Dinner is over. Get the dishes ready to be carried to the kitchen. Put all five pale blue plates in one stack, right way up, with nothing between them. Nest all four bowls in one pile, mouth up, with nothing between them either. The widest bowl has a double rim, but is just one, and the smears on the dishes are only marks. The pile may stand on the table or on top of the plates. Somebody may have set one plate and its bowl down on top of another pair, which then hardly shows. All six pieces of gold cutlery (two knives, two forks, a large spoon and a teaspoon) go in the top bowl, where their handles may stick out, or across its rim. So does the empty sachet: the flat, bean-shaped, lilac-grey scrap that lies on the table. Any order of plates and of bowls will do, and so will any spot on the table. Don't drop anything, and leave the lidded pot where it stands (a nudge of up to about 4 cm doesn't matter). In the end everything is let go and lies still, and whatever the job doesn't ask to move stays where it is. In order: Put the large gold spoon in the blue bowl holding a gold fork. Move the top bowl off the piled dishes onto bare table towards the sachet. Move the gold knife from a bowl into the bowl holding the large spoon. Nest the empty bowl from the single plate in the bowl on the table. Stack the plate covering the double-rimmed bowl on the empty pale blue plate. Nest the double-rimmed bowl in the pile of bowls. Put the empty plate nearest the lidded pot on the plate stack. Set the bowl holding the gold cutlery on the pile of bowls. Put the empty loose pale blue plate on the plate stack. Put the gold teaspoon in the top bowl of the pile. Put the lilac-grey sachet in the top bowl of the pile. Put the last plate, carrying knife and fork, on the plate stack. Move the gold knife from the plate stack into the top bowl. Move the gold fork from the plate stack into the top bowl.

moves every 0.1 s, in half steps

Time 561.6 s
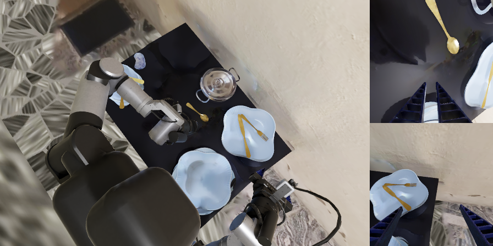C575 R587721255553559561573503432104e511716182 L510761309529593521590466527020e438676333

L523508560505468523500
L522506559503468521500
L519508556503468521500e556514481
L518510552505468523500e559516475
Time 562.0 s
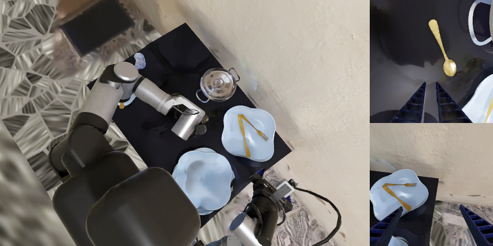C575 R587721255553559561573503432104e511716182 L514763319508596527586480546020e450678330

L517510547503468521500
L517508544503468521500
L509504530504480513500
L509504524502482511500
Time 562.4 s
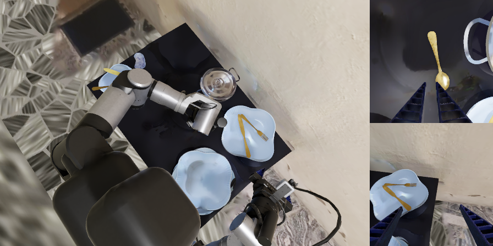C575 R587721255553559561573503432104e511716182 L517764325490595529579490560020e462679325

L506506524502480514500
L509504524502480511500
L502502517501486507500
L502504514501488507500
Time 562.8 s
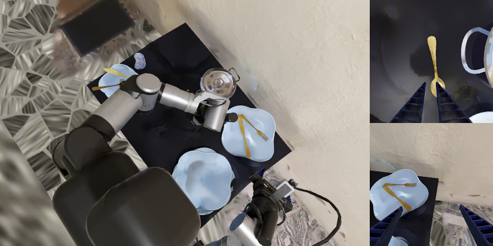C575 R587721255553559561573503432104e511716182 L518765328480594528573495568020e469679320

L504506513501486510500
L505506514501484510500e544488470
L505506517502484511500e544488468
L504504519504488510500
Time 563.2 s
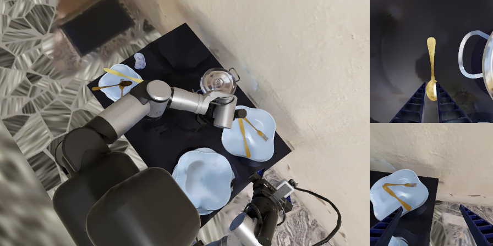C575 R587721255553559561573503432104e511716182 L520766330471592527567499574020e477678314

L498502510501492504500
L495502510
L497502506
L497502506
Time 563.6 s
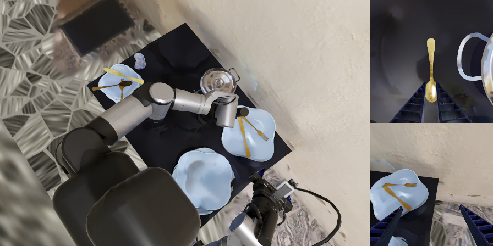C575 R587721255553559561573503432104e511716182 L520767331470591527565500576020e479678312

L497500503
hold
L497502503
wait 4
L499506501
L498512504
L497512503
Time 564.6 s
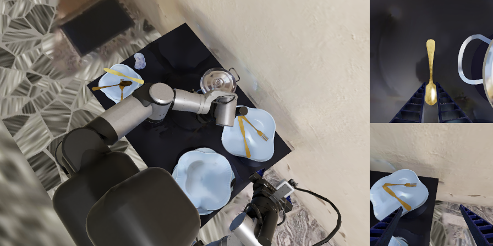C575 R587721255553559561573503432104e511716182 L519768331469592526565500576020e479678312

L499512501
L499514501
L497512500
L496512501
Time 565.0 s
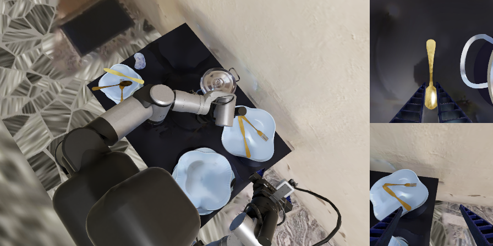C575 R587721255553559561573503432104e511716182 L519770332469592526565500576020e479679311

L499514501
L499510501
L500508500
L500510500
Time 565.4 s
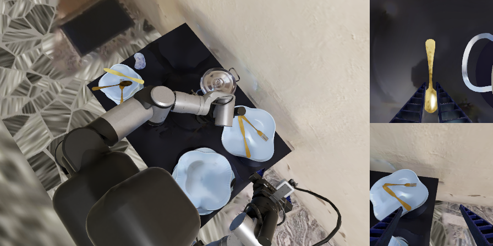C575 R587721255553559561573503432104e511716182 L519772332470592526565500576020e479680310

L499514499
L497514500
L499512501
L500500500
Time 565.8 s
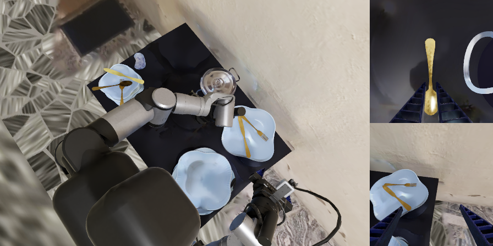C575 R587721255553559561573503432104e511716182 L519774332469591526565500576020e480680309

hold
hold
hold
L500502500500500500480
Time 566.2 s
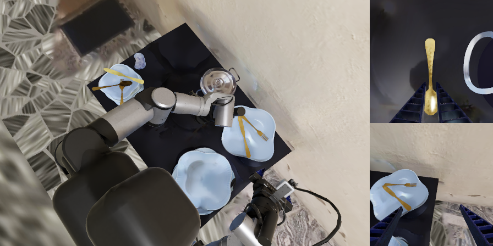C575 R587721255553559561573503432104e511716182 L519774332469591526565500576014e480681309

L500500500500500500480
L500500500500500500492
L499502499500500500495
L499502499500500500495
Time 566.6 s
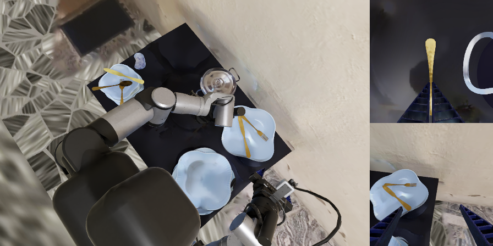C575 R587721255553559561573503432104e511716182 L519774332470591527565499576006e480680310

L499500499500500500495
L499488499
L500474500
L503452500
